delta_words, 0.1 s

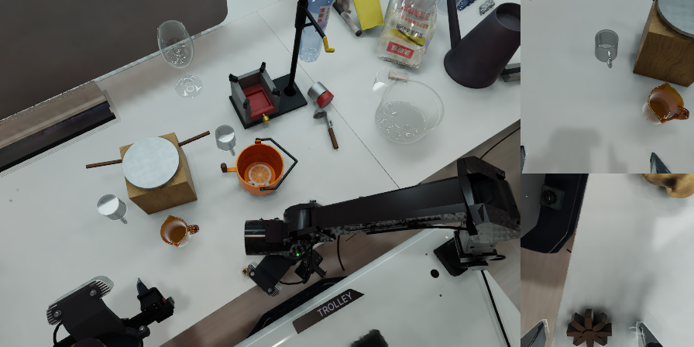R 70 758 113, 0 100 0, -74 0 67, 50. L -226 563 11, -40 63 66, 86 0 52, 77. Camera 771, 0 93 37, 100 -1 0

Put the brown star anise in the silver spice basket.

R left 2 tipleft 1 close 38 L right 0 tipaway 0 open 1
